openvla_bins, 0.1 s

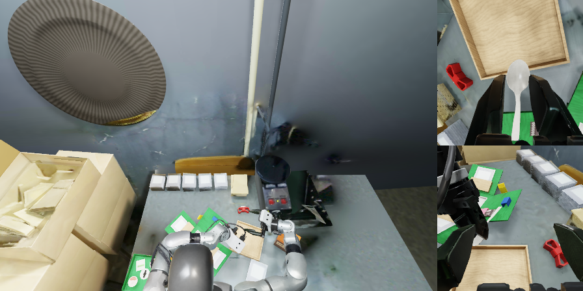R 138 341 919, -88 -1 47, 34 -71 61, 81. L 70 427 954, 39 45 80, -61 78 -15, 23. Camera 1071, 1 -66 -75

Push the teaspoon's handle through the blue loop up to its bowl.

128 128 128 128 128 128 255 127 127 130 126 132 127 0
